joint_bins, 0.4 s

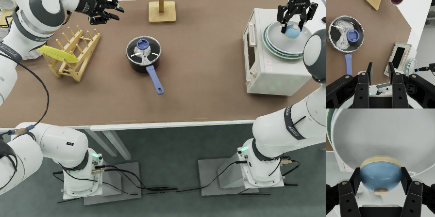R joints -1 -3 -8 -105 -6 73 -12, 396 -502 279, -50 -2 -87, 6 -100 -1, 64. L joints -19 -39 -3 -138 -45 127 -23, 420 167 381, 31 -66 -69, 29 -62 73, 32. Camera -234 23 988, 41 0 -91, -4 -100 -2

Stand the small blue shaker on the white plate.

128 127 128 127 129 129 128 68 128 128 128 128 128 128 128 92
